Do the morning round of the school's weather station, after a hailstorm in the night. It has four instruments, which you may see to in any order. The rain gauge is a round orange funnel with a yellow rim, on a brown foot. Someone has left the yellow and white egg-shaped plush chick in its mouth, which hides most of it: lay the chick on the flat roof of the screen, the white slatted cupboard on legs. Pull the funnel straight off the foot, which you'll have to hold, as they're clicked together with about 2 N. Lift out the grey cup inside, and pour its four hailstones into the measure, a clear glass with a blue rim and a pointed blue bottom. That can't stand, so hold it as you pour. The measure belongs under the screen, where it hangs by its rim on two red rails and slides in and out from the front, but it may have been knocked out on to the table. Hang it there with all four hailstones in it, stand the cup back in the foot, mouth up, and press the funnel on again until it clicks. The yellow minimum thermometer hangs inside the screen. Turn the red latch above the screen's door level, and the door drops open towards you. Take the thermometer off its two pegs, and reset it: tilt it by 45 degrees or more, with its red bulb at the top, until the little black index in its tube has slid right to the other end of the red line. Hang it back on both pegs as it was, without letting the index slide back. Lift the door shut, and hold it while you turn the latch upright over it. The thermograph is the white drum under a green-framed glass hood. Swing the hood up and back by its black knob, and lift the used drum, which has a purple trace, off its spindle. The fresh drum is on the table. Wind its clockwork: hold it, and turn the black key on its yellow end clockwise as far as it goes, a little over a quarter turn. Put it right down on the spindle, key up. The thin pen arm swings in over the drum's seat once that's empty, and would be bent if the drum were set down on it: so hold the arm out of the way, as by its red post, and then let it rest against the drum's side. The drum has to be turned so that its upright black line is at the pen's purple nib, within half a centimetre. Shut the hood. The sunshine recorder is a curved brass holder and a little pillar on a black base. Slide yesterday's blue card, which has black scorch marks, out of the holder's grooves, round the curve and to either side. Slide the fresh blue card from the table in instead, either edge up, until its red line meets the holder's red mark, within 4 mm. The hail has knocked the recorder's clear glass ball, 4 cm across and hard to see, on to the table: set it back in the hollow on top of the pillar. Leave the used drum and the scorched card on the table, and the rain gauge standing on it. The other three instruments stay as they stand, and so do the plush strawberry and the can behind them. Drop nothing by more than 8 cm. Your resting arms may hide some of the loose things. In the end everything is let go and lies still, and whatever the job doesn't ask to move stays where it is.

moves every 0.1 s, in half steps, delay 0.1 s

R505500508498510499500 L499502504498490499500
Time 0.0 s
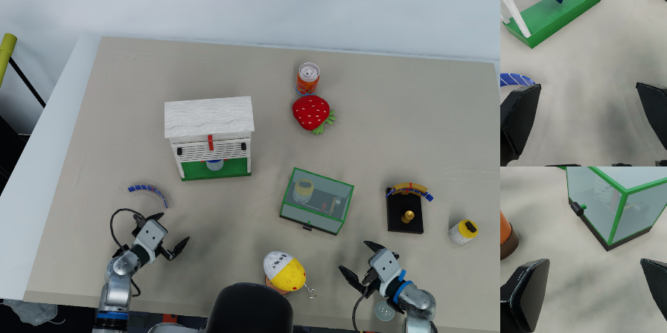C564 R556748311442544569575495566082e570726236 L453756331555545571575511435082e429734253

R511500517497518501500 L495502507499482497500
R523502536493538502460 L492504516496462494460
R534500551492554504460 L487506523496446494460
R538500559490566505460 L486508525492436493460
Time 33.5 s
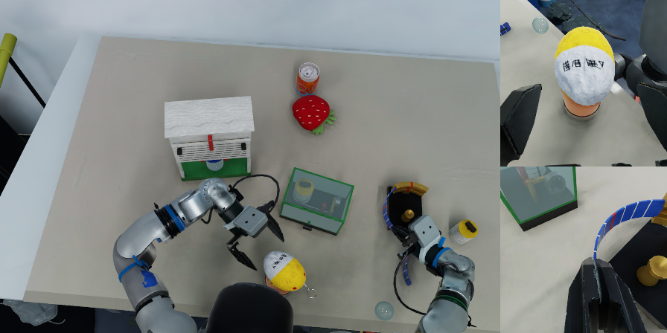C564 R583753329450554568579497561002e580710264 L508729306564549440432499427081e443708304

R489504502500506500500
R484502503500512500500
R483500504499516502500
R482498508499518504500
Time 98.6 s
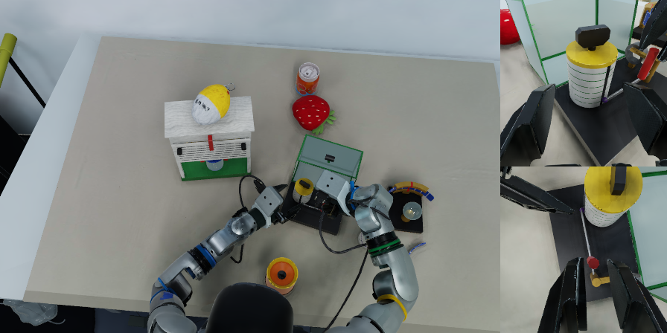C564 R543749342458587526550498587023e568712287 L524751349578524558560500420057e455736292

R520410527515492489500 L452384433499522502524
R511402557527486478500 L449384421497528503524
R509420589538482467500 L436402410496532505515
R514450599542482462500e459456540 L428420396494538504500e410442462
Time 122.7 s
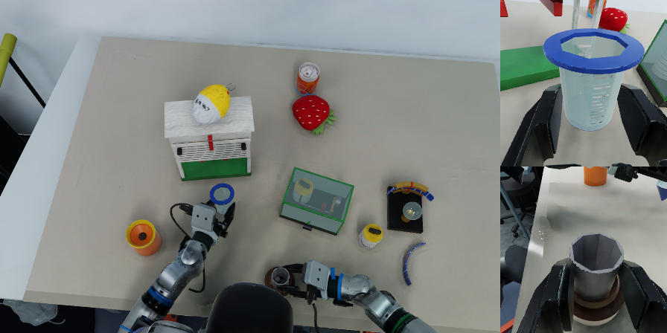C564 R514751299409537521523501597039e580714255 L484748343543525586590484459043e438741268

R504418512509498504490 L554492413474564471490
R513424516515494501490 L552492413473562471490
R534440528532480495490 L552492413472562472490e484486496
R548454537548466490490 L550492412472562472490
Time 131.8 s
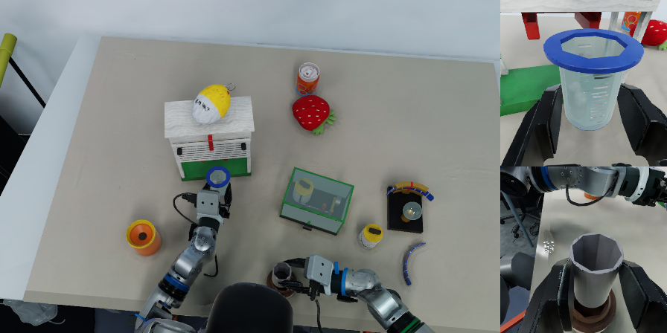C564 R514741299409537521522499597039e580715251 L479749358515519597599497485043e447744275

R501492503 L496492511507492505490
R501492503 L500488504505498504490
R501494503 L503488503
R501494503 L503486503
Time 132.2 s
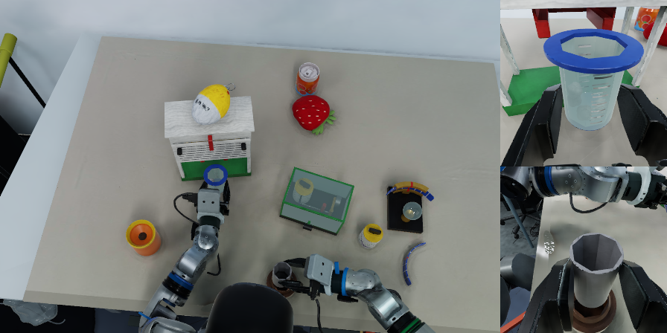C564 R514740299409537521523499597039e580714251 L478750359509518598600500490043e449744276

R499496502 L503486503
L501490503
L502492501
L502496501
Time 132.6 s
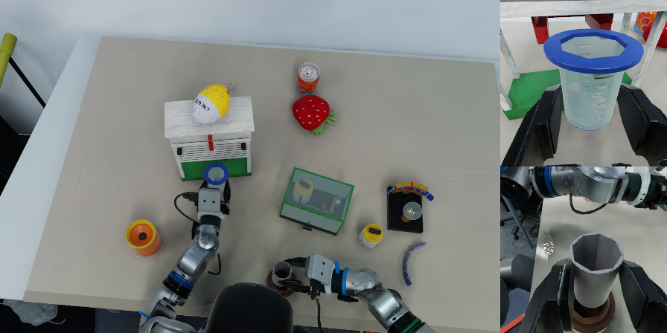C564 R514740300409536522523499597039e580714251 L478749359509517598600501490043e449744276

hold
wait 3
R501502498 L497500503
R503504499 L495498507501498498490
R503510497 L492496516
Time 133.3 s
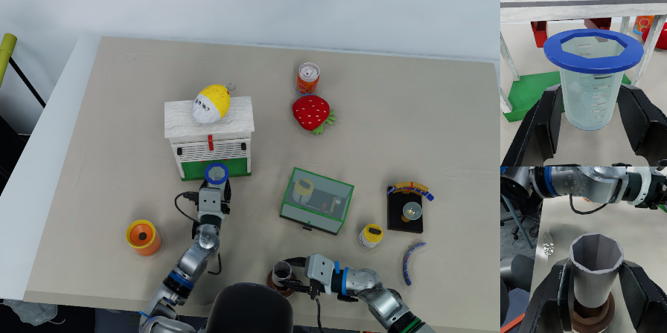C564 R514740300409536522523499597039e580714251 L478748360509516598600501490043e449744277

R506516496 L489496524501496496490
R506524496 L490498533
R506530496 L490502537
R503534497 L492502540
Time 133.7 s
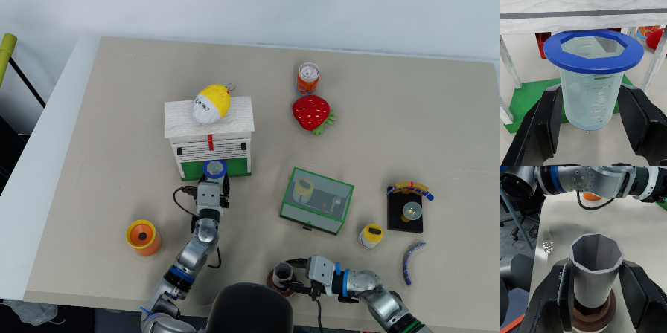C564 R515742299409535522523499597039e580715250 L477747364508515599600501492043e450743280

R503538497 L492504538
R504548495 L494504538
R507558494494500493490 L493504540
R511562493491502490490 L493504540
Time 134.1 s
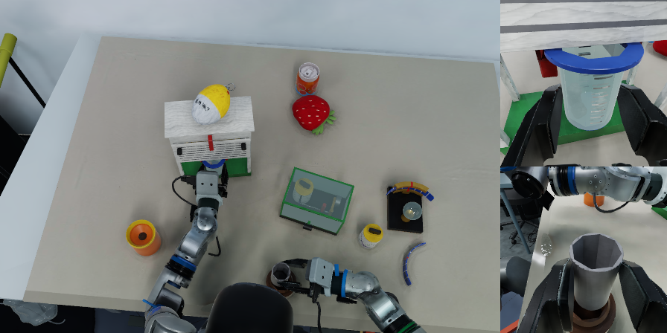C564 R513742300407528522521494598039e578719250 L476747371508515599600500492043e452741284

R515570495489504485490 L492504538
R519572494484506481490 L495506526
R519574494482508478490 L496508516
R524572494481508476490 L499506508
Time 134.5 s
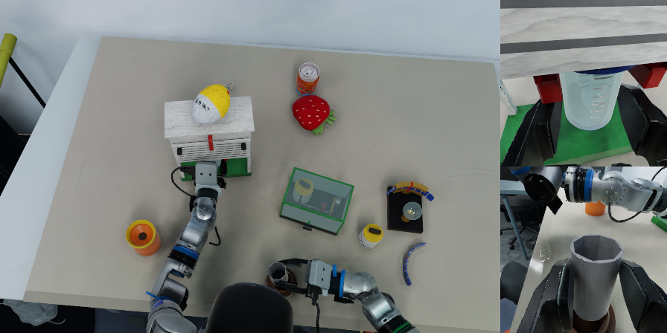C564 R512742300405522521519490598039e577722250 L475748376508515598600500492043e454739289

R524570494479508475490 L500504504
R524570494479508477523 L501500503500500500519
R524570494477508476523 L499500502500500500519
R511532489489502489515 L500502500500500500514
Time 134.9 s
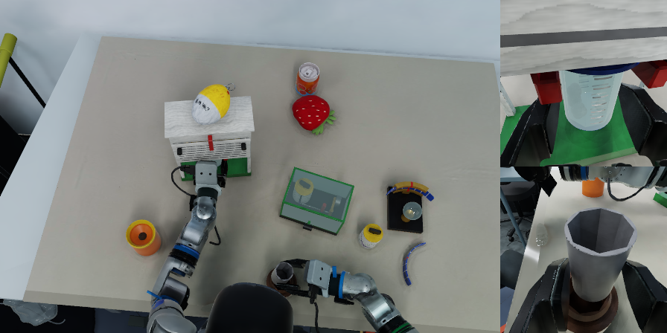C564 R515750300408533523523497597052e577722250 L475748377508515599600500492053e454738289

R500504496
R500504496
R501504498
hold
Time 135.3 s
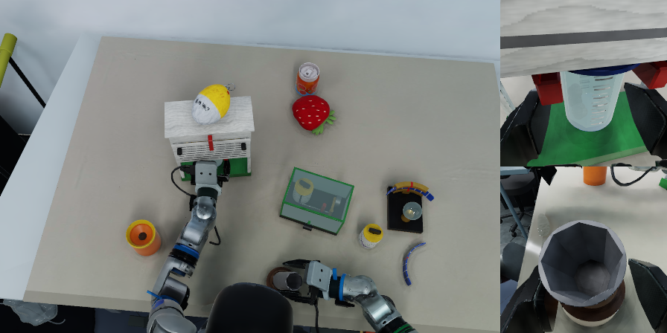C564 R515752299409535522523499597060e577722250 L475748377508515599600500492061e454738289

hold
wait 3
R503498499502500501500
R503494497504502501500
R508486495509502504500
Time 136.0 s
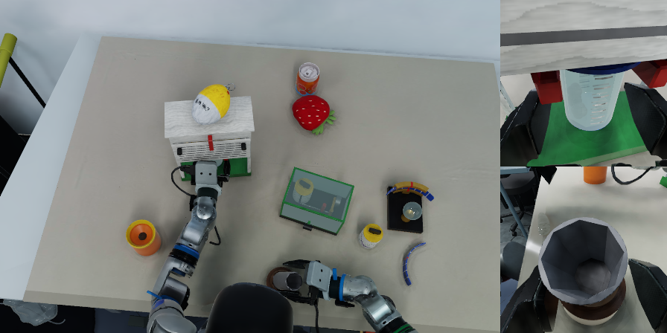C564 R515753299409536522523499597060e577721249 L475748377508515599600500492061e455738289

R511478493515504506500
R513472494518504504500
R513470494518504504500
R510474497516502504500
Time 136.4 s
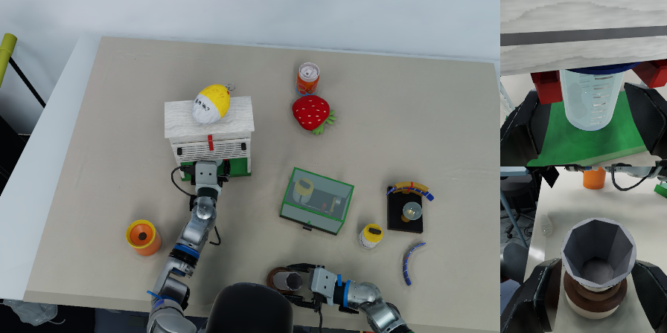C564 R517750297409533525525494597060e578719246 L475748377508515599600500492061e455738289

R507478498513502505500
R504486501507502503470
R504492501504500501470
R501496503502500501481
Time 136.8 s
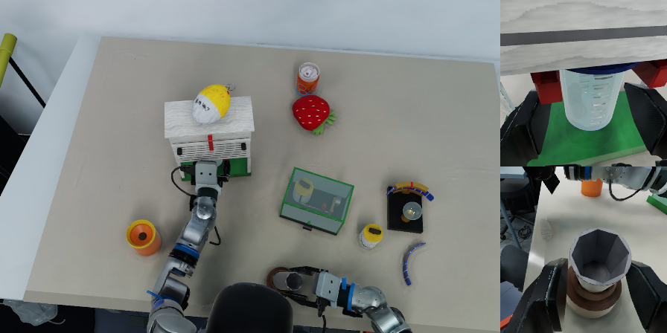C564 R518747296409530528526489596045e578717244 L475748377508515599600500492061e455738289

R501496503502500501491
R501498503502500501491
R501498503502500501491
hold
hold
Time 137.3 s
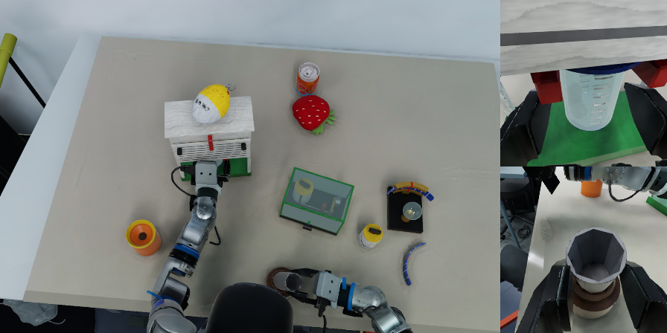C564 R518747296409530528526488596040e578717244 L475748377508515599600500492061e455738289

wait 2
R500498500499500497490
R499498502496500494490
R497498501492500488490
R495498502487500482490
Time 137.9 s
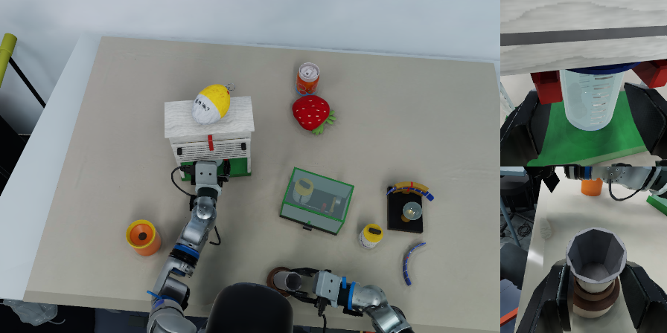C564 R518747296409532527525488596040e579716245 L475748377508515599600500492061e455738289

R493498502484502479490
R492498504482502478490
R491500501481502478490
R491502501481502478490
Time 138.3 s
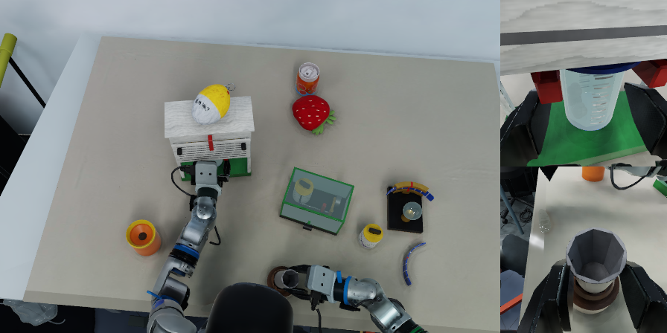C564 R517746298414545525523491597040e580712248 L475748377508515599600500492061e455738289

R492506499479502477490
R493508497478502479490
R496510494481502482490
R496510492483502487490
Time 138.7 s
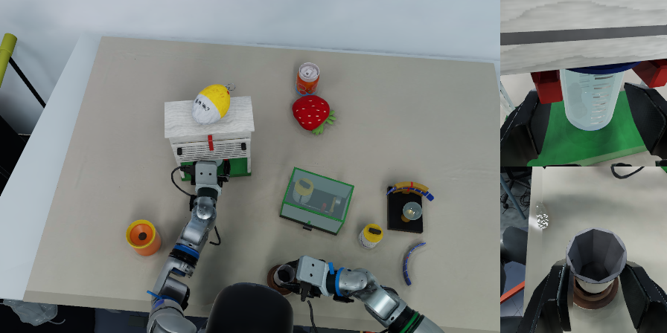C564 R516746299421558521523495597040e581711254 L475748377508515599600500492061e455738289

R498510493488502493490
R500506494493502497490
R500506494
R500502496
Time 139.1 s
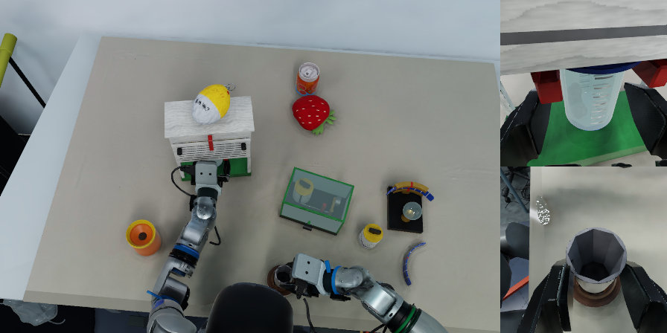C564 R516746299424562519524499597040e581711257 L475748377508515599600500492061e455738289

hold
hold
hold
hold
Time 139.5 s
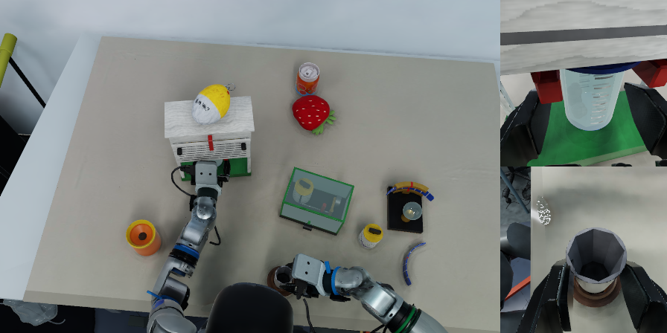C564 R516747298424562519524500597040e581711257 L475748377508515599600500492061e455738289

hold
R500504500
R502508501
R502514501
R501520503
R500524504
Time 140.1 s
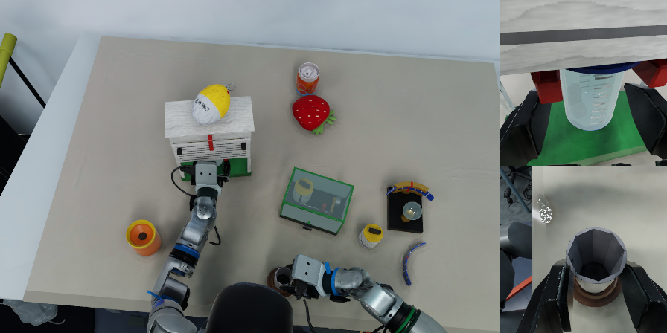C564 R516748298424562518524501597040e581712257 L475748377508515599600500492061e455738289

R500526504
R501524503
R501520503
R501514503
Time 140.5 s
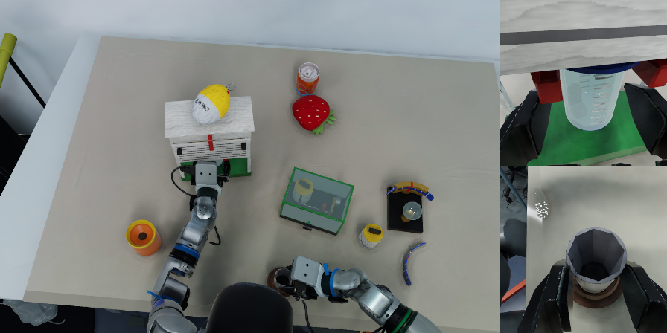C564 R516752298424562518524501597040e580714256 L475748377508515599600500492061e455738289

R499510502
R500506500
hold
hold
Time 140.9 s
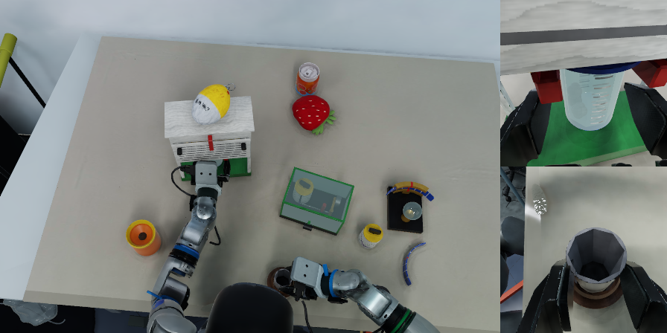C564 R516753298424562518524501597040e580715256 L475748377508515599600500492061e455738289

hold
hold
R499502502502500501522 L499498491
R499500502500500500522 L499496480
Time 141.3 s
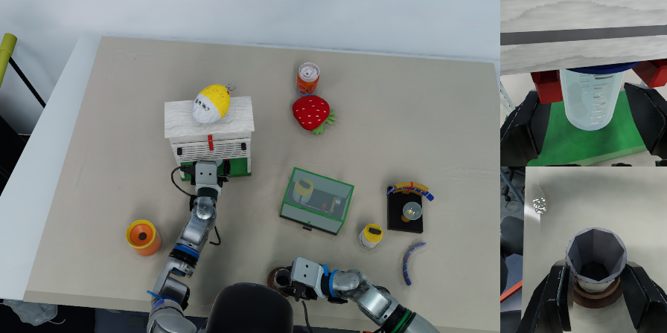C564 R516753298424562519524500597042e580715256 L475748377508515599600500492061e454739288

R500500500500498500516 L496490458
L496484441
R503498499 L492472431501502498500
R506494500 L489462427501504498500
